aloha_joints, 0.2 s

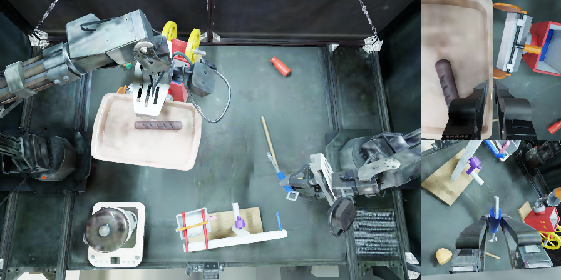R joints 29 -41 57 -40 28 2, -87 -175 206, -10 80 -59, 60 52 60, 14. L joints 16 4 -17 -2 105 22, 95 130 310, -4 3 -100, 99 -12 -4, 5. Camera -122 33 850, 22 -4 -97, -1 -100 4
[0.282, 0.062, -0.292, -0.032, 1.832, 0.380, 0.09, 0.507, -0.714, 0.987, -0.700, 0.483, 0.037, 0.23]

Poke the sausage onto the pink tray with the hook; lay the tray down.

[0.215, 0.144, -0.392, -0.033, 1.830, 0.286, 0.00, 0.556, -0.709, 1.002, -0.813, 0.492, 0.284, 0.00]
